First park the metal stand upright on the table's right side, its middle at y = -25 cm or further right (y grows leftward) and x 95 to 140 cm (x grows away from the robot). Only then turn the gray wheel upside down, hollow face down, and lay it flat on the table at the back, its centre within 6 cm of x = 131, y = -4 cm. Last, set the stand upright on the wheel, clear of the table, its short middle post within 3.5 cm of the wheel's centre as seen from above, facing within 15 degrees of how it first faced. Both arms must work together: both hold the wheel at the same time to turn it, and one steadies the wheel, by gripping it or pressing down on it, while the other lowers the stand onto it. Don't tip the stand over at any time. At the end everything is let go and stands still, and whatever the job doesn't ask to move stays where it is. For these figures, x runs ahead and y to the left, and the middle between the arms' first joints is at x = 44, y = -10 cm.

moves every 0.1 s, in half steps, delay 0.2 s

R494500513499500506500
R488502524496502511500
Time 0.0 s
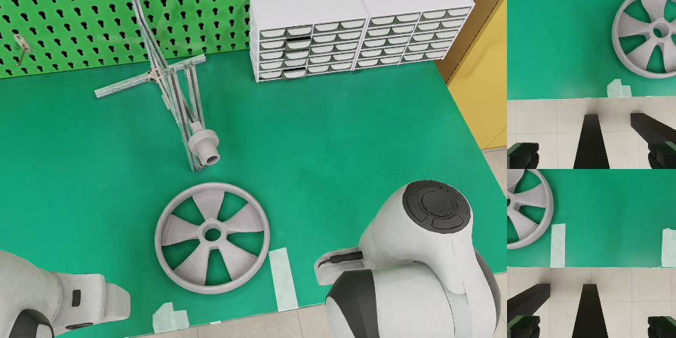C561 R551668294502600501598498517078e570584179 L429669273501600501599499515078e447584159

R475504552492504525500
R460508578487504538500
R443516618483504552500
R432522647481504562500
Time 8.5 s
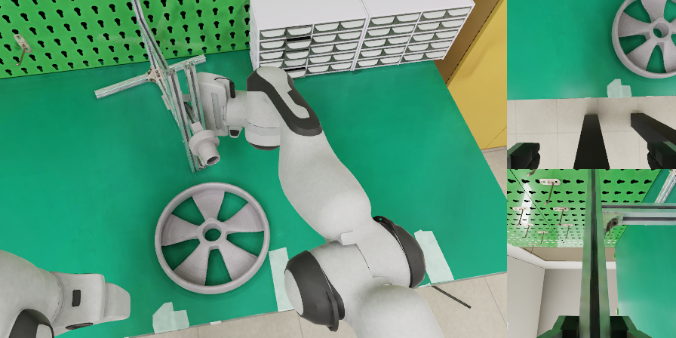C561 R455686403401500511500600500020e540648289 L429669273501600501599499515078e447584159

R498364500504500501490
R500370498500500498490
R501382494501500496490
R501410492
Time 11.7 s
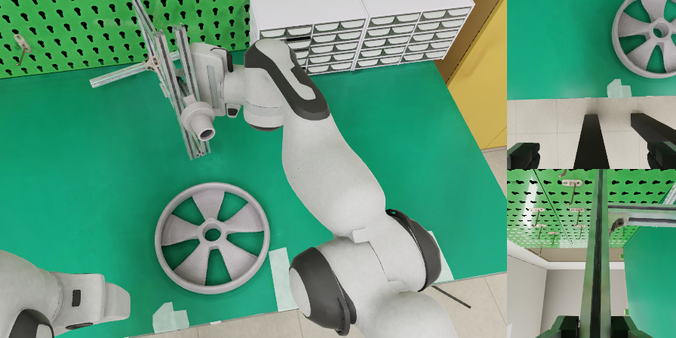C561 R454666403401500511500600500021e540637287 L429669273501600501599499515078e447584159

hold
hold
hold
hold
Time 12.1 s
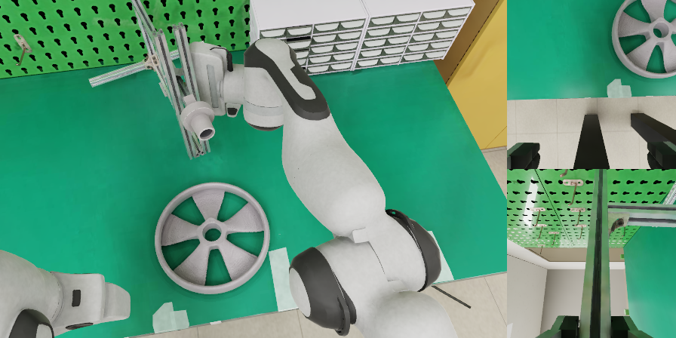C561 R454665403401500510500600500021e540637287 L429669273501600501599499515078e447584159

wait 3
R504502490
R505502481
R509502459502500500490
R515502438
R524498409506502503490
R532492388505504505490
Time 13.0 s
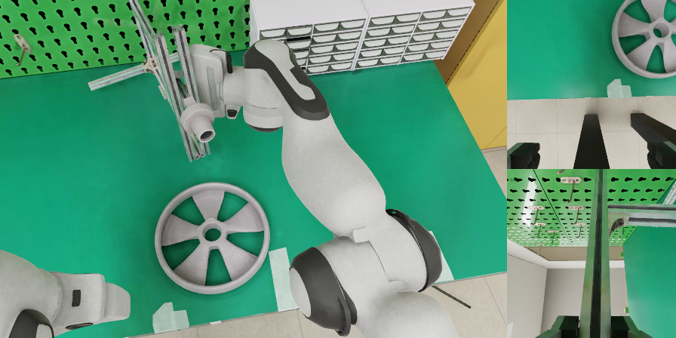C561 R454667401400501509500600499021e541634286 L429669273501600501599499515078e447584159

R541490359507504505490
R548490338507504505490
R554494317505504505490
R559494301506506503490
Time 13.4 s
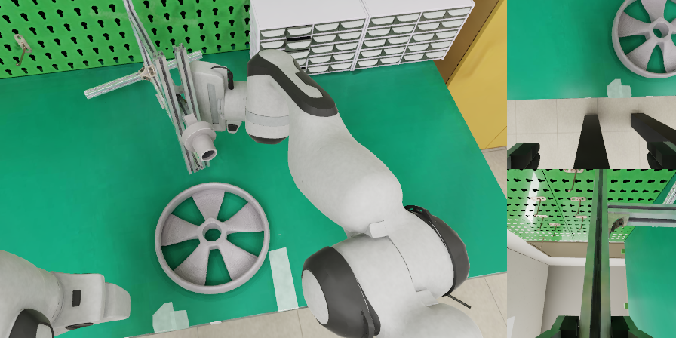C561 R455667388400498508498600502021e545621280 L429669273501600501599499515078e447584159

R599494328504520503490
R636492361502534500490
R676488401502548498490
R701486427504556499490
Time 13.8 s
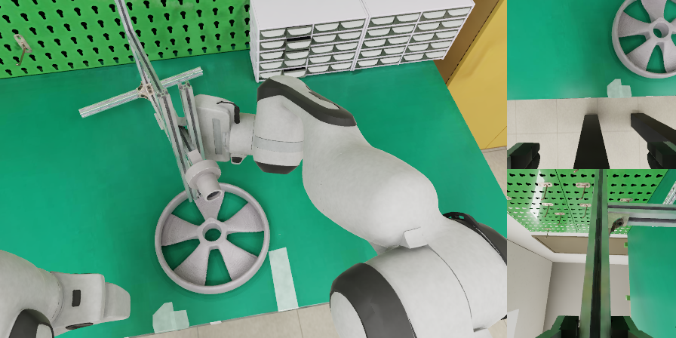C561 R464668366401495514496600503021e551602268 L429669273501600501599499515078e447584159

R710486437505558497490
R706486434505558497490
R697484431503558496490
R690482425503556496490
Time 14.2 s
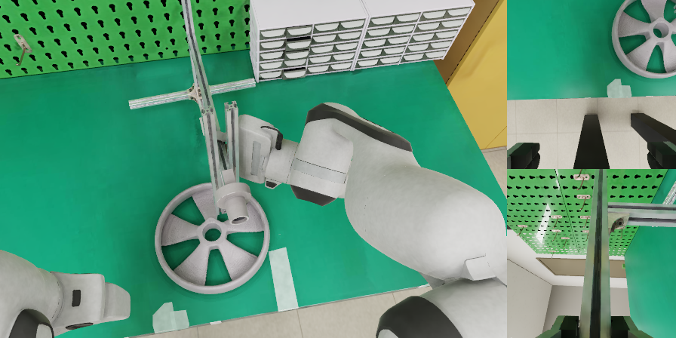C561 R487668362407495536496600504021e557592257 L429669273501600501599499515078e447584159

R685480429505556497490
R684480435505556495490
R684478459505556495490
R684478481505558495490
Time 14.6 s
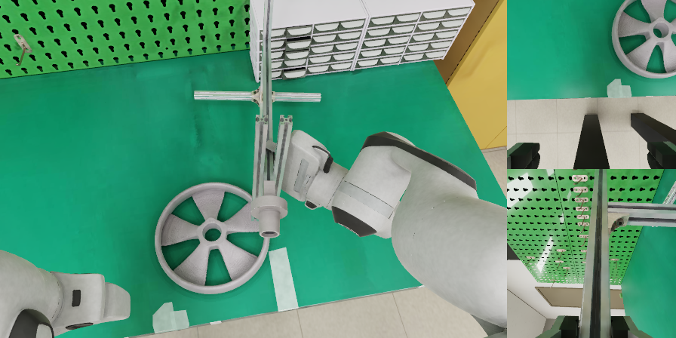C561 R516669357421496562498600504021e563585245 L429669273501600501599499515078e447584159

R682478505505558495490
R679478521505558495490
R670486540505556495490
R661494554503554494490
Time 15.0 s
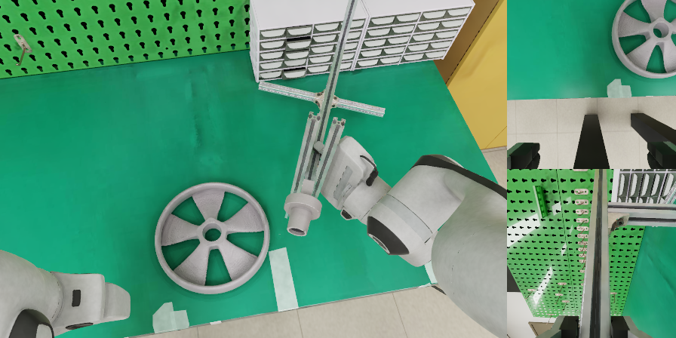C561 R541668361441496580499600504021e566583240 L429669273501600501599499515078e447584159

R640508569503548494490
R624524582503542494490
R593548573501532494490
R571568561501524492490
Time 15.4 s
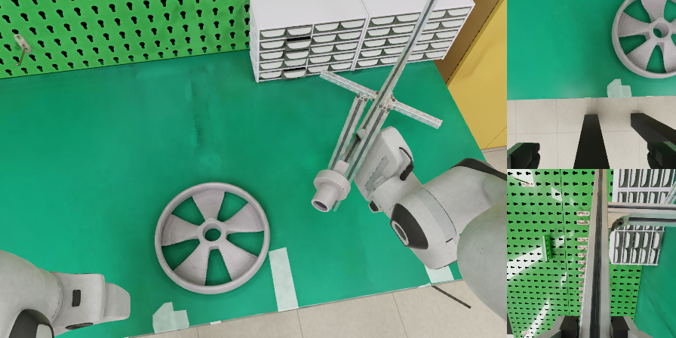C561 R559668369459495591500600505021e568584244 L429669273501600501599499515078e447584159

R546576538499516492490
R529572519501510492490
R521556506503508492490
R519540497505506493490
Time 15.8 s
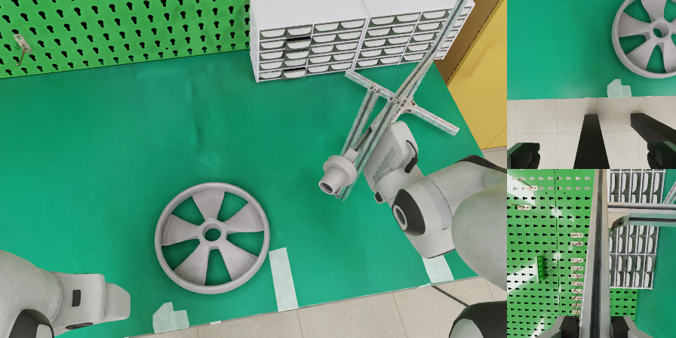C561 R566680377466497594500600503021e570589254 L429669273501600501599499515078e447584159

R519530495505506493490
R521528494505506493490
R524532492503506494490
R524538490503506496490
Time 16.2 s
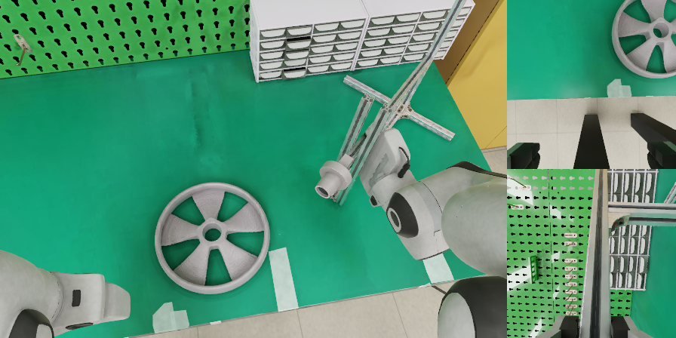C561 R565685378466496594501600505021e571592259 L429669273501600501599499515078e447584159

R524534490501506496490
R526528490498508498490
R528524491498508498490
R528522491496508497490
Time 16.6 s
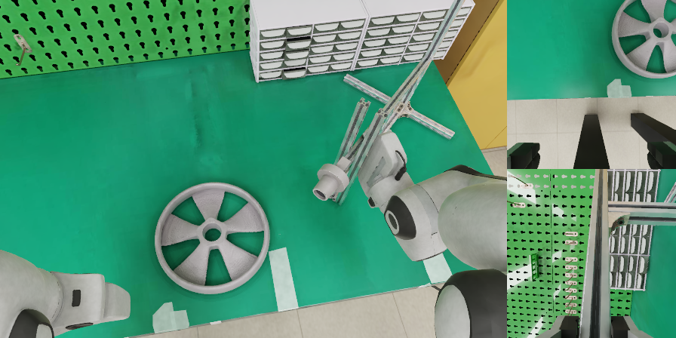C561 R564686378466494594502600507021e571593260 L429669273501600501599499515078e447584159

R528522491496508497490
R528522491496508497490
R528522491496508497490
R526522490496506497490
R524522490496506497490
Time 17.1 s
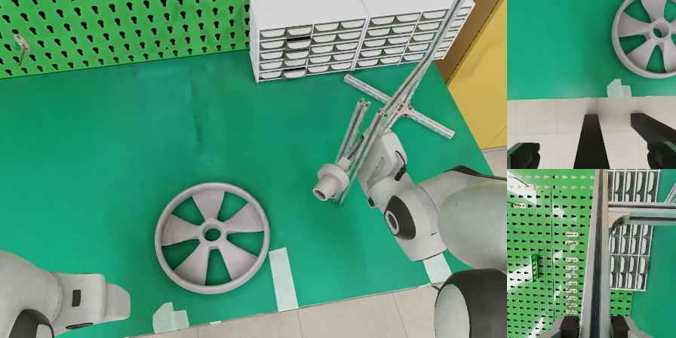C561 R565686378466494594502600507021e571593260 L429669273501600501599499515078e447584159

R524522490496506497490
R522522490496506497490
R520522489496504497490
R520522489494504497490
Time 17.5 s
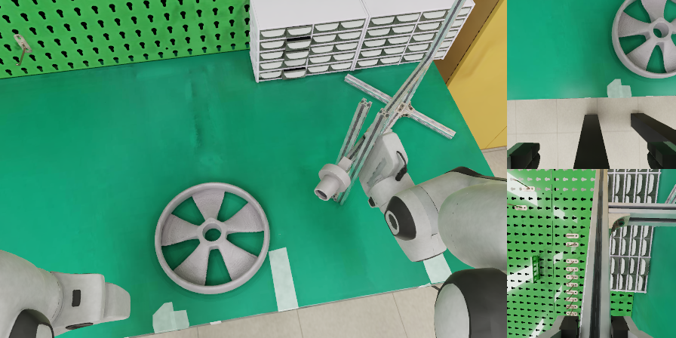C561 R565686378467494594502600507021e571594260 L429669273501600501599499515078e447584159

R520522489494504497490
R518522489494504497490
R518522489494504497490
R518522489494504497490
R518522489494504497490
R518522489494504497490
R518522489494504497490
R518522489494504497490
R518522489494504497490
R518522489494504497539
R518522489494504497539
R516522489494504497537
R492526486492498501515
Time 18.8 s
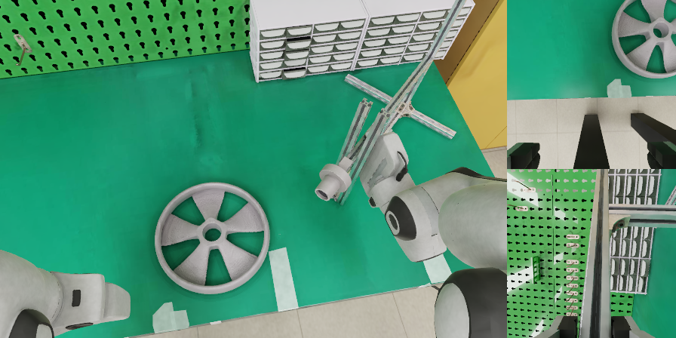C561 R569686378470493595503600509045e571594260 L429669273501600501599499515078e447584159

R474526487492494501500
R469524489493494503500
R475518492494494501500
R485512495496496501500
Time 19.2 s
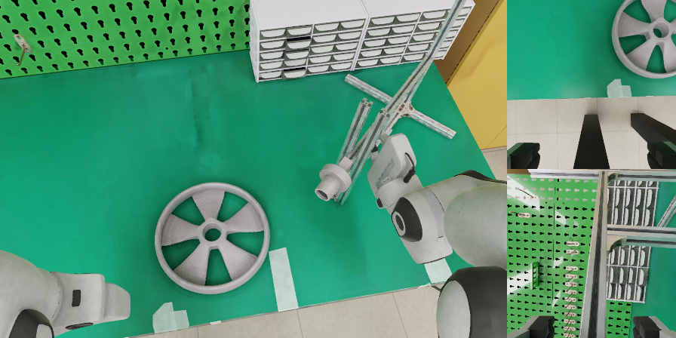C561 R570688377470494595504600507058e571594260 L429669273501600501599499515078e447584159

R494504499
hold
R508496489
R516492480
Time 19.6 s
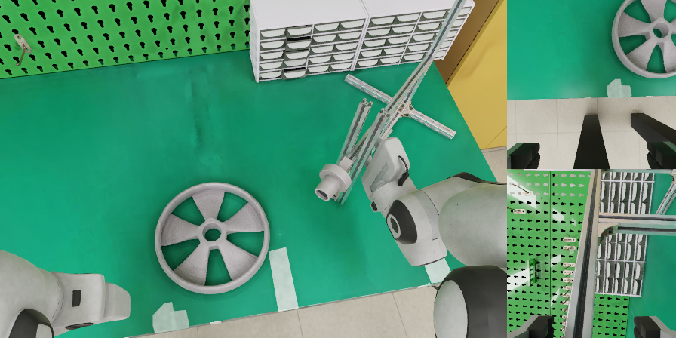C561 R568689376469495595503600506058e571594260 L429669273501600501599499515078e447584159

R528490454
R541484430
R544486398496490497500
R538486375496480497500
R522498376489458492500
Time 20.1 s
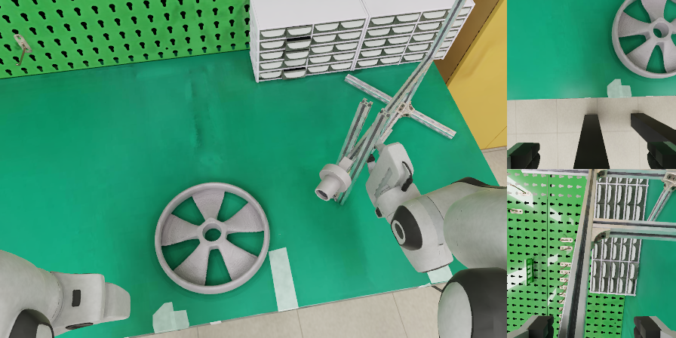C561 R571691370468499595505600503058e572592258 L429669273501600501599499515078e447584159

R505510387484442487500
R488518394479430482500
R479524401477426480500
R459526395478424476500
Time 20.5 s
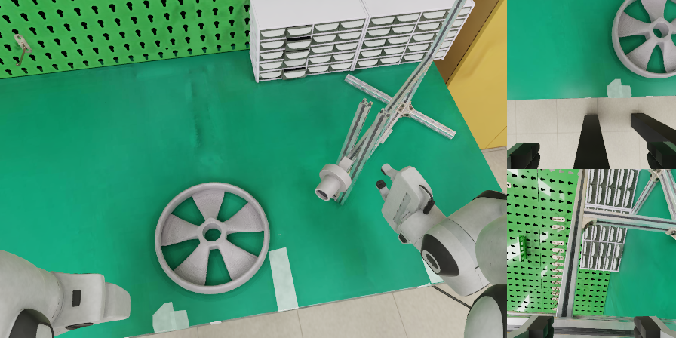C561 R573695354445511582515599496058e575589253 L429669273501600501599499515078e447584159

R446526389478424472500
R428524386481424468500
R417522382483426467500
R401522381484428461500
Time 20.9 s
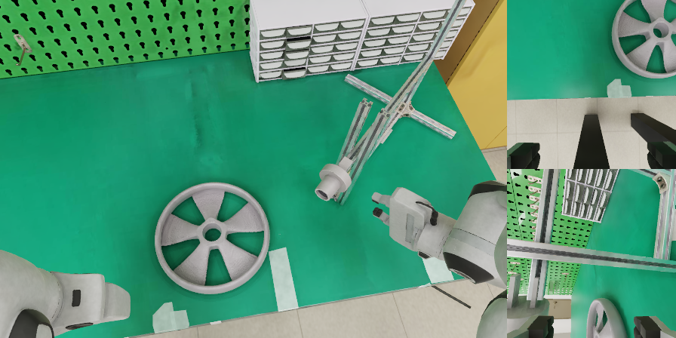C561 R566702338420531551532594494058e575588250 L429669273501600501599499515078e447584159

R389522379487428455500
R376520383492428452500
R372516386496426453500
R371514392502426452500
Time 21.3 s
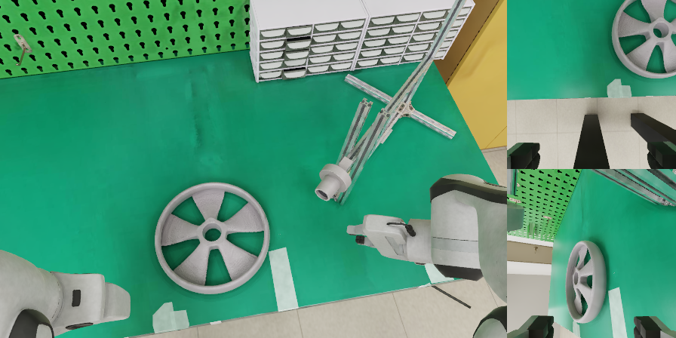C561 R551708321415550515551586505058e571586246 L429669273501600501599499515078e447584159

R372516397507428450500
R376516409513428451500
R378518418517428450500
R385518437522428453500
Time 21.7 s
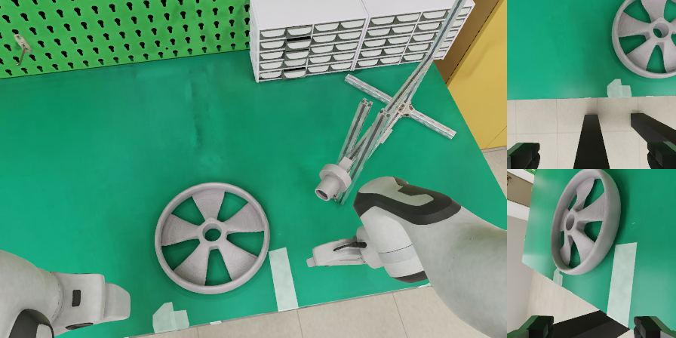C561 R531712307430569485564571530058e563583241 L429669273501600501599499515078e447584159

R388518454526428456500
R396520468529428460500
R398522478531428463500
R403524487532430465500
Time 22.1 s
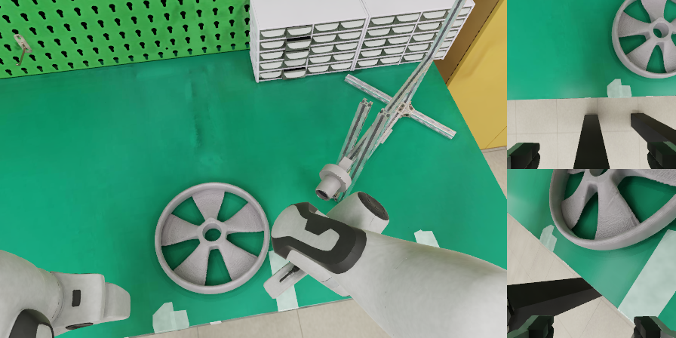C561 R512715298457586471559550563058e555582238 L429669273501600501599499515078e447584159

R402532493532428467500
R404536504535428474500
R405540512534428478500
R413540521533432483500
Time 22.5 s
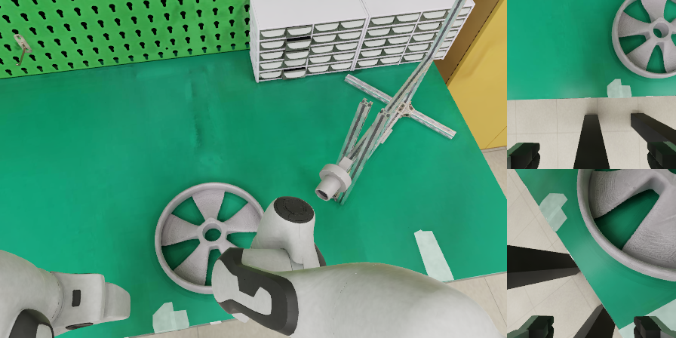C561 R496717295487597479531525592058e548584239 L429669273501600501599499515078e447584159

R422538529531436487500
R436534531526446492500
R450532532523454494500
R465526528517466495500
